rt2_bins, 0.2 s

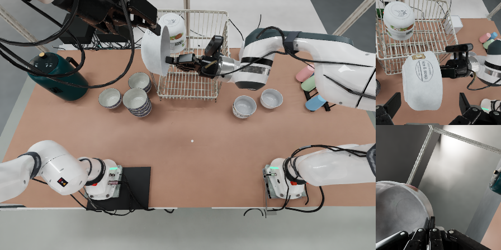R 346 89 533, 4 98 22, 41 18 -89, 4. L 280 125 683, 38 -44 -82, -30 -89 34, 89. Camera -55 18 936, 36 1 -93, -1 -100 -2

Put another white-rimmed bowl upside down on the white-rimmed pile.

0 128 128 128 128 128 128 255 131 128 124 127 128 127 0
